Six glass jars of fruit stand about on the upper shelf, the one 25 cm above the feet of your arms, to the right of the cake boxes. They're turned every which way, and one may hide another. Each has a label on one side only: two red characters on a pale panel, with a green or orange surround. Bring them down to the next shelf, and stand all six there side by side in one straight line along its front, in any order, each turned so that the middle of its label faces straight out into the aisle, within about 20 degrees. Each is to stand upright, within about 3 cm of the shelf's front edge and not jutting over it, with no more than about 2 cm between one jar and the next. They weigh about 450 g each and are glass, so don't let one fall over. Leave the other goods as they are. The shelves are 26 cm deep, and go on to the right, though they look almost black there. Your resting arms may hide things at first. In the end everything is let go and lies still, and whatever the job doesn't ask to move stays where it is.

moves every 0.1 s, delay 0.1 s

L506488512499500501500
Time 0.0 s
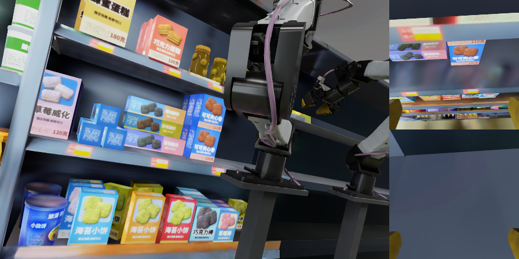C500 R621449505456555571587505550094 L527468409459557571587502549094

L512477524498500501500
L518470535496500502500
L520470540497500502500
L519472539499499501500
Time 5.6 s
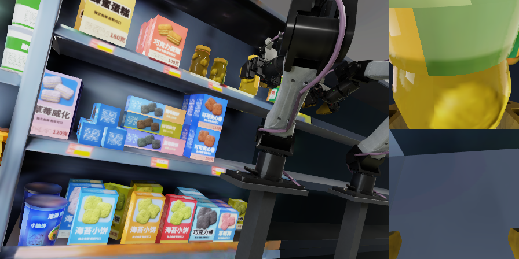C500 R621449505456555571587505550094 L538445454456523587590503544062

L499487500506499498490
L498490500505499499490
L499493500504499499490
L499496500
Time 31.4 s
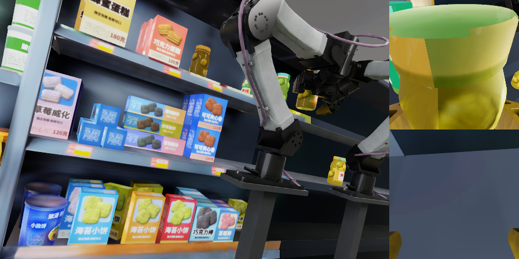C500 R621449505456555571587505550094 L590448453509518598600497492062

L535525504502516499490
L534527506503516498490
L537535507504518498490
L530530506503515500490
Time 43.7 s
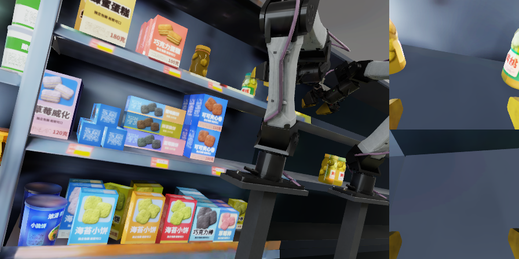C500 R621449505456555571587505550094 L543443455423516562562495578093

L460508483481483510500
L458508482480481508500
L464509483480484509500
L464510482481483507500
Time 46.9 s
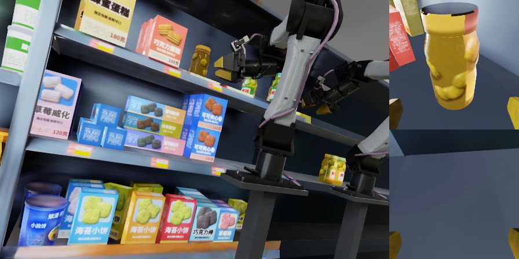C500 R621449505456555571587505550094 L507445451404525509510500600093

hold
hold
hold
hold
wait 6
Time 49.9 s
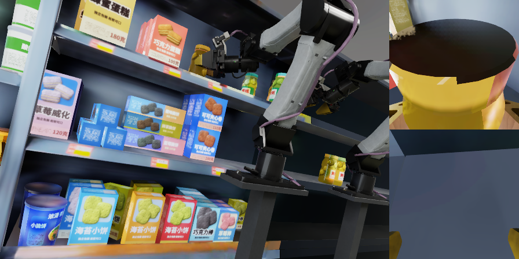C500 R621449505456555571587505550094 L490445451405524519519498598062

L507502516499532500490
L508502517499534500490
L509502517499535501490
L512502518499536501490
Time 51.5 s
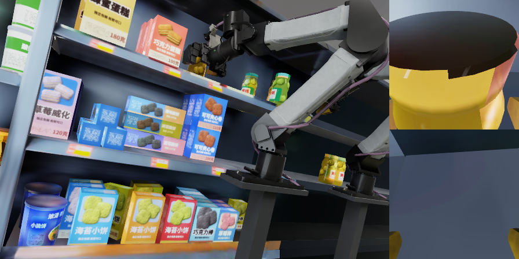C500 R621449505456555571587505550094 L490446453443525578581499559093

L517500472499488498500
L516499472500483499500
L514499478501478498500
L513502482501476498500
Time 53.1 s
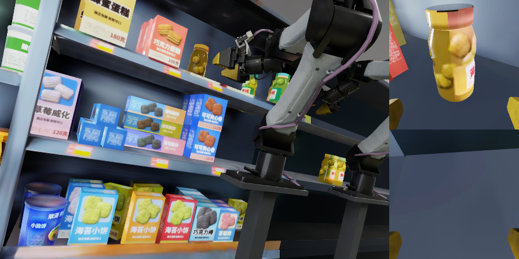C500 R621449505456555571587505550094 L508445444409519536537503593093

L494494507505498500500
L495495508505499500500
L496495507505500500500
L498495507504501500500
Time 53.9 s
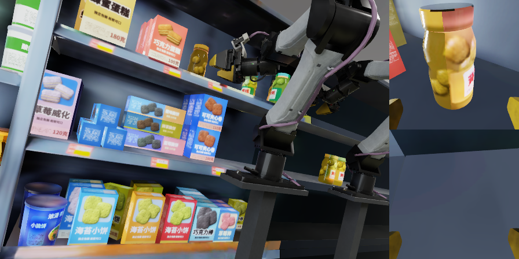C500 R621449505456555571587505550094 L505446446408519533534501594093

L501497504
L501498504
L501498503
L501498502
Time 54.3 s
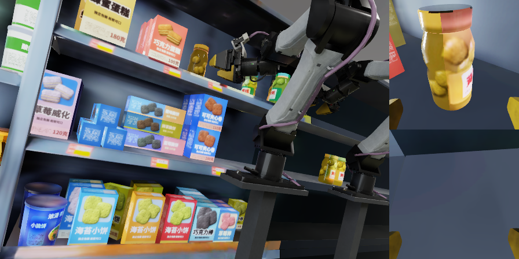C500 R621449505456555571587505550094 L505445446408518534534500594093

L501498501
hold
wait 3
L486501505501498500500
L472504511501496500500
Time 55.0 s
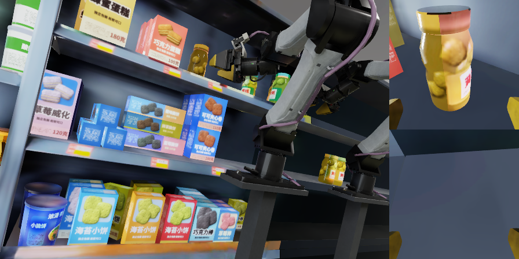C500 R621449505456555571587505550094 L505445447408518534535499594093

L473504510501496500500
L474501512
L477497513
L476492509504501501500
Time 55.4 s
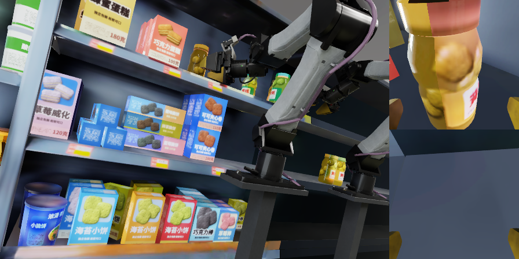C500 R621449505456555571587505550094 L495447450406520529530500596093

L479493509503501501500
L483496509
L489497506
L494497503501500501460
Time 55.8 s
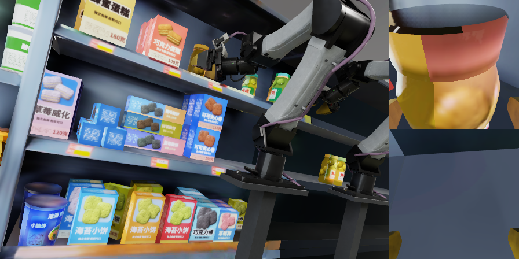C500 R621449505456555571587505550094 L490447451406519529529499596093

L498497501501500501460
L498498500500499501470
L499498501500500501484
L499498501500500501484
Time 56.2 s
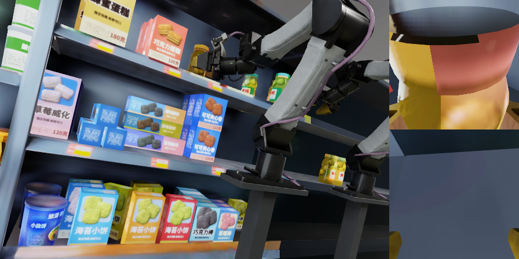C500 R621449505456555571587505550094 L489447452406519529529499596062

L499498501501500501484
L499489499500500500490
L499480498499499500490
L500480497
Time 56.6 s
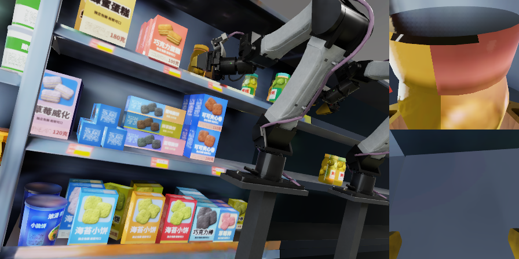C500 R621449505456555571587505550094 L489446452406521529530501596062

L500481496
L500482496505498502490
L499481496506498503490
L499481496507498503490
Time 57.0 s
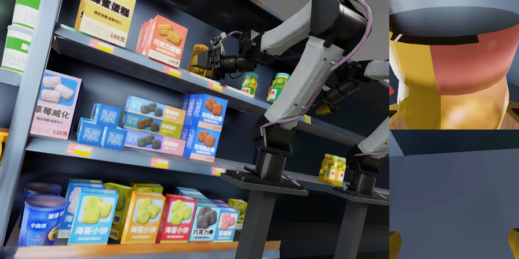C500 R621449505456555571587505550094 L489446452407523528530504595062

L499481496507498503490
L499482496507498503490
L499483497507498503490
L499486496506498502490
L499488496505498502490
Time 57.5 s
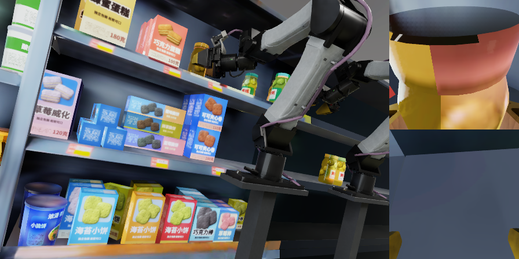C500 R621449505456555571587505550094 L489444452407522528530503595062

L499490497504499502490
L499494498503499501490
L499498499
hold
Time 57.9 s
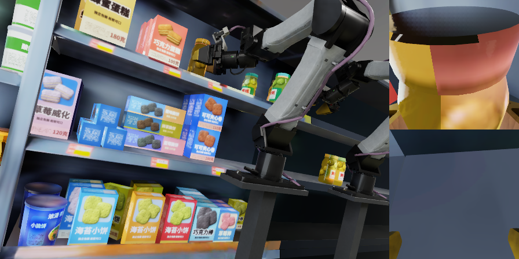C500 R621449505456555571587505550094 L489441451406519528529500596062

hold
L500502501
L500502501
L500502501
L500502501
L500502501
L500502501
hold
L500502501
hold
L500502501
L512506502497504499490
L524511502495508498490
L538510502494512498490
L547510501494515498490
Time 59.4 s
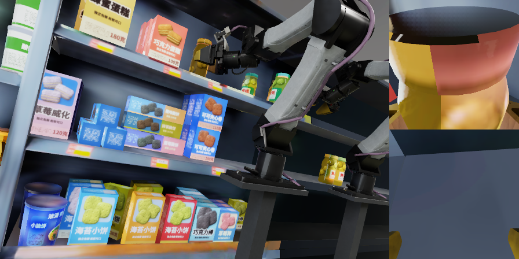C500 R621449505456555571587505550094 L492441452407519532532499595062

L545512499493514499490
L543515497492514499490
L542517497491514500490
L541518497491514500490
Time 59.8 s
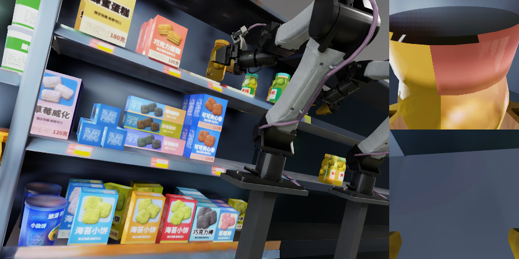C500 R621449505456555571587505550094 L509438454416518551552498586062

L541517497492514500490
L541517497492514501490
L537517497492513501490
L538516496492513502490
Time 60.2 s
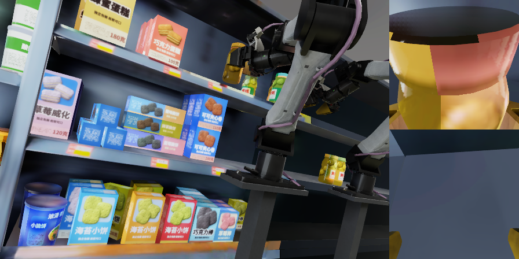C500 R621449505456555571587505550094 L524437455428518567567497574062

L538515496492514503490
L535514496493513503490
L535512495494513503490
L536510494494513503490
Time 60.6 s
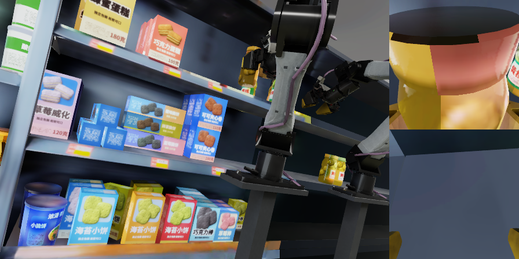C500 R621449505456555571587505550094 L536437455440518578579498562062

L534510494494512504490
L535509494495513504490
L535507494496513504490
L533506494497512504490
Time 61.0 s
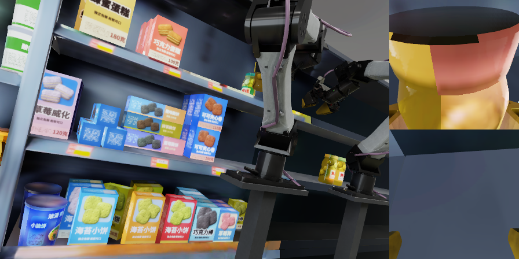C500 R621449505456555571587505550094 L549438455455519587589499546062

L536506494497513504490
L536507495497512504490
L538508495498513504490
L539510495498513504490
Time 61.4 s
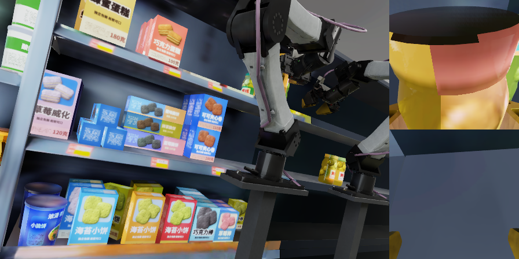C500 R621449505456555571587505550094 L563438453472519594596498529062

L540512495499514503490
L540514495499514503490
L540519497500514502490
L542526498499515503490
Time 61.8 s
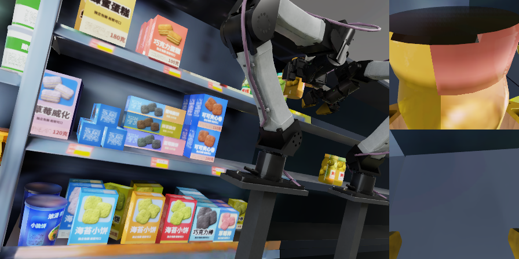C500 R621449505456555571587505550094 L577439452488518598599497513062

L545531499499517504490
L535525499499514504490
L533526501500514503490
L534529503501514501490
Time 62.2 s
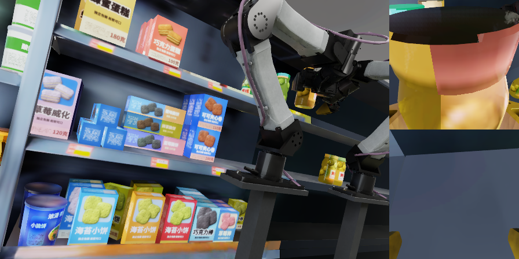C500 R621449505456555571587505550094 L589446452503518598600496498062

L539535504501517501490
L534531503500515502490
L532530503501515501490
L531528504503515499490
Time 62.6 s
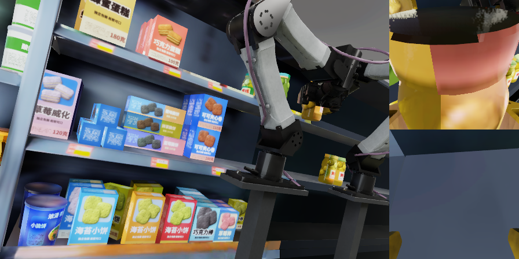C500 R621449505456555571587505550094 L597454454514518597599496487062

L531533506503516499490
L531538507503517499490
L531536507504518498490
L530530505505518497490
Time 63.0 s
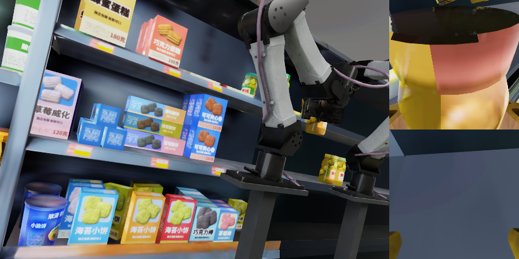C500 R621449505456555571587505550094 L606468457527518595596497474062

L529527506506518497490
L528525506507519496490
L525522506507518495490
L524520509506518496490
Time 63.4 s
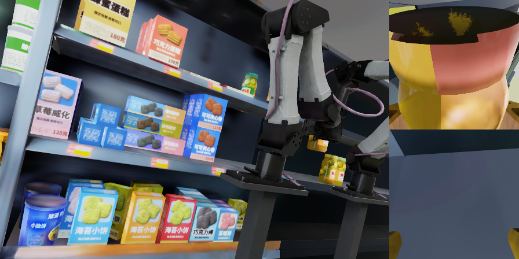C500 R621449505456555571587505550094 L612480461537519591593497463062

L524515513506517496490
L525513518507517496490
L521503511507514496490
L522499514507512496490
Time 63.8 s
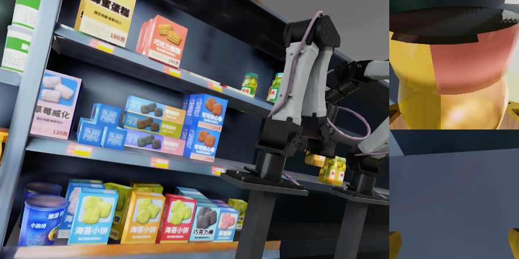C500 R621449505456555571587505550094 L616493467546522586588498453062

L523496517507511495490
L524504525506509497490
L518508519504508499490
L521510516503508500490
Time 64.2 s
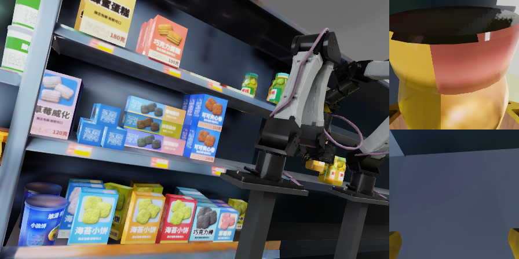C500 R621449505456555571587505550094 L621497475551520584586497449062

L526509517502508500490
L533509522502507500490
L526507516502506501490
L527507514501506502490
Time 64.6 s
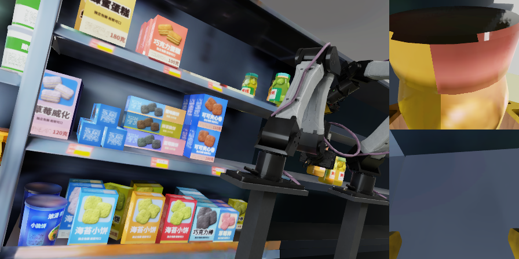C500 R621449505456555571587505550094 L629501484554519582584497446062

L530508513500506502490
L538508517500507502490
L530508509500507503490
L523508514499506503490
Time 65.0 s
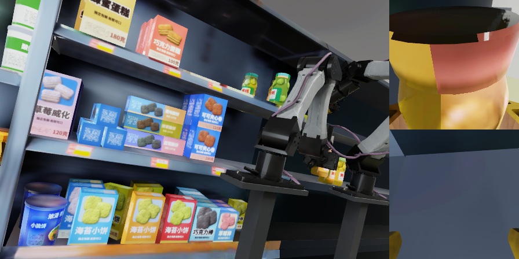C500 R621449505456555571587505550094 L636501492555517582583497445062

L521509519499506503490
L522509526500506503490
L516508527500506503490
L508509523499505503490
